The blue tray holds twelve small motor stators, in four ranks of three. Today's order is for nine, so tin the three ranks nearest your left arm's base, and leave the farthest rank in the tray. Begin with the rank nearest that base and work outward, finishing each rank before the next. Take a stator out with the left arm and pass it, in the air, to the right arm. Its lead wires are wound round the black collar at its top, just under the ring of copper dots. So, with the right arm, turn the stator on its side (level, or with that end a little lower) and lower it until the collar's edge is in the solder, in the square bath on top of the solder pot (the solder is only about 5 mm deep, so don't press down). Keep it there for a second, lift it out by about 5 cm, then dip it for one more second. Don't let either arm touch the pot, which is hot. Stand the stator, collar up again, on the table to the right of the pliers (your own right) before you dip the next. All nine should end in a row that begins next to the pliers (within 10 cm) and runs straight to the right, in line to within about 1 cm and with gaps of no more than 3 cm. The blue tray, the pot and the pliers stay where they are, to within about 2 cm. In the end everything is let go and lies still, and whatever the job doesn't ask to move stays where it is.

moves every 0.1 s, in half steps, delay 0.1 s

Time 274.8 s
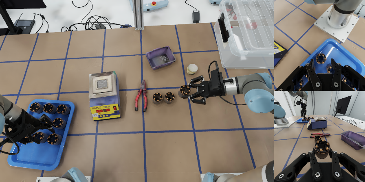C565 R543676325412547510512500599050 L385677275523593471422500438070

R499500494
R499500496
hold
hold
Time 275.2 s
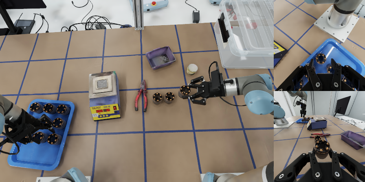C565 R543676325412546511513500599050 L385677275523593471422500438070

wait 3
R500506500
R500512500
R500522500 L502508500
R500532500 L503516497
R500538500 L505524497
R500542500 L507528496
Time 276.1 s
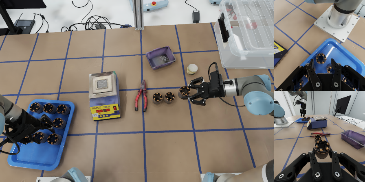C565 R543678325412547511512500599050 L385678275523593471422500438070

R500544500 L507530496
R500546498 L507532496
R500546498 L507532496
R500546498 L507532496
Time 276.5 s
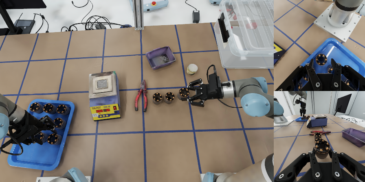C565 R544684325412547511512500599050 L386682275523593471422500438070

R500546500 L507532496
R500546500 L507530496
R500542500 L505526497
R500536500 L505520497
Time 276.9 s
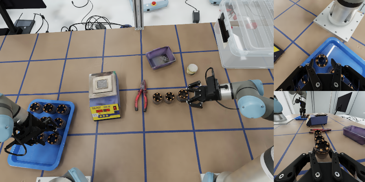C565 R544688325412547511512500599050 L387685274523593471422500438070

R500530498 L504516499
R500524498 L504510499
R500518498 L502508500500500500460
R500512500 L502506500500500500460
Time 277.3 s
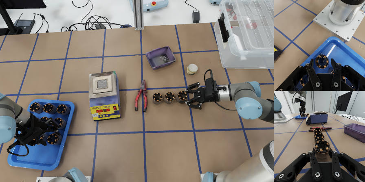C565 R544692325412547511512500599050 L387687274523593471422500438070

R500508500 L502504500500500500460
R500506500
R500504500500500500522 L502502500500500500460
R500502500500500500522 L502500500500500500460
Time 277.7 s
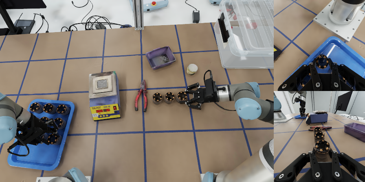C565 R544693325412547511512500599050 L387688274523593471422500438051

R500502500500500500522 L502496500500500500460
R500500500500500500522 L502490500500500500460
R500496500500500500522 L502482500
R502490500500500500506 L502472500
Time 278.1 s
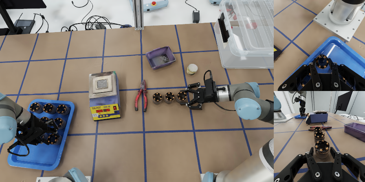C565 R544693325412547511512500599069 L387687274523593471422500438051

R504480499 L499466502
R506470499 L499462502
R508462500 L499460502
R508458500 L500460500
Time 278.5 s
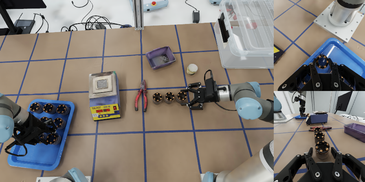C565 R544692325412547511512500599072 L387684274523593470422500438051

R508454500 L500460500
R508454500 L500460500
R508452500 L498460500
R508452500 L499460502
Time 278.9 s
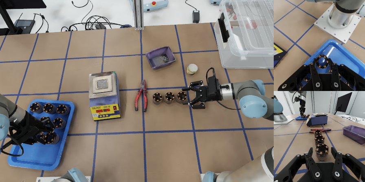C565 R545686324412547511512500599072 L388679274523593470422500438051

R510452500 L499460502
R510454500 L499460502
R508458500 L498460500
R508462500 L500462500
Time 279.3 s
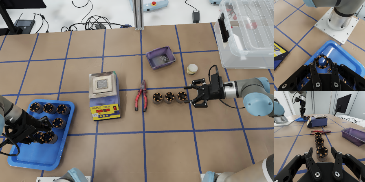C565 R546681324412547511512500599072 L387674274523593470422500438051

R506472500 L500470500
R504482501 L500480500
R502488501 L498488500
R502494501 L498492500
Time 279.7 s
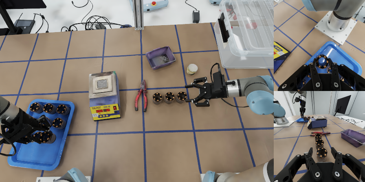C565 R546678324412547511512500599072 L388671274523593470422500438051

R502496501 L499494502
R500496502 L499496502
hold
hold
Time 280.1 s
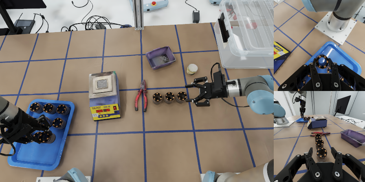C565 R546678324412547511512500599072 L387671274523593471422500438051

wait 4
L509498502500496498490
L529490509500486494490
L563476519502470485490
L599456533502450477490
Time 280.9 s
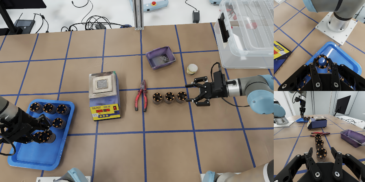C565 R546677324412547511512500599072 L388670275524593471423501436051

L633434545500432469490
L661412557496416460490
L677390565490406453490
L684370569482400447490
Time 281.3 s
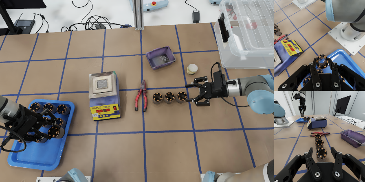C565 R546677324412547511512500599072 L405662280545588482446510416051

L681356570477400442490
L667352567473404441490
L645356560471414443490
L616374551473430451490
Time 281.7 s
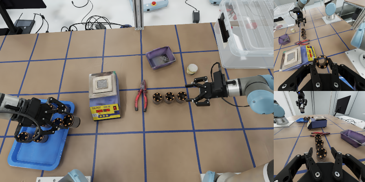C565 R546677324412547511512500599072 L424648288566575496482511402051

L584402539478448462490
L553436524483468475490
L531462515490482486490
L516480506494490493490
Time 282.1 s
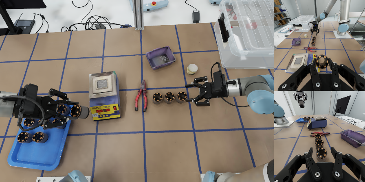C565 R546677324412547511512500599072 L436634293578563507508501400051

L507490504497496497490
L504496501
hold
hold
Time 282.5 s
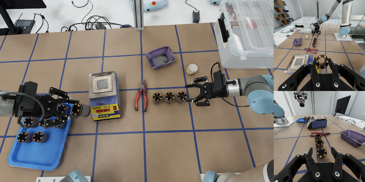C565 R546677324412547511512500599072 L437633293578562508510500401051

R496500499500498498500
R480496501497494495500
R457492501493488489500
R427482504489480482500
R394472504485474475500
